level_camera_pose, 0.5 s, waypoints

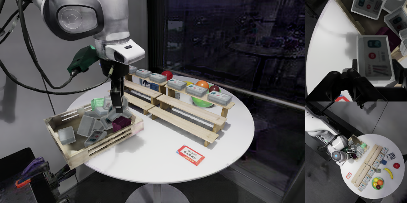R -110 277 479, -4 99 12, -7 -13 99, 52. Camera 453, -1 49 87, 100 1 0
R473569370496599512493487599052

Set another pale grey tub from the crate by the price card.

R489577359491598518574494567012
